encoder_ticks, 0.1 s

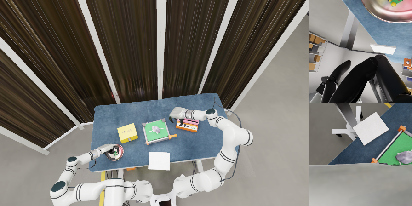R joints 103 -28 -22 -100 -132 30 78, 379 -138 296, -45 17 -88, 64 75 -18, 44, tips -20 92 116, -35 127 136, -30 86 77, -42 85 60, -61 80 54. L joints -4 -64 -50 -77 14 -46 71, 259 307 118, -52 -67 -53, 85 -47 -23, 39, tips 11 91 116, 34 124 142, 31 83 84, 45 84 68, 61 80 58. Camera -95 34 1296, 55 -3 -83, -10 -99 -3
3214,1731,1798,905,544,2394,2937,44,-20,92,116,-35,127,136,-30,86,77,-42,85,60,-61,80,54,2006,1320,1483,1167,2209,1524,2852,39,11,91,116,34,124,142,31,83,84,45,84,68,61,80,58

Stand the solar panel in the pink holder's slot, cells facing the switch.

3298,1723,1761,930,500,2371,3026,42,-20,92,116,-35,127,136,-30,86,77,-42,86,60,-61,80,54,2018,1329,1498,1145,2201,1539,2823,45,11,91,116,34,123,142,31,83,84,45,84,68,61,81,57
